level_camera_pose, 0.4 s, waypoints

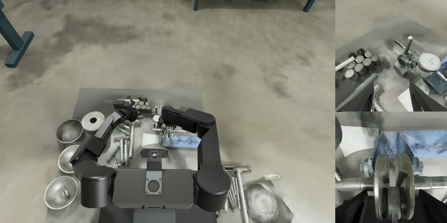R 9 1200 645, 0 98 -19, 100 -2 -7, 73. L -195 1135 739, 54 57 62, 75 0 -66, 50. Camera 1421, 1 84 55, 100 -1 0
R502800411500598481600498493073 L451784435554557562575500434050

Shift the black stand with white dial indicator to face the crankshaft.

R507781415500599483600500494075 L451784435554558562575500434050
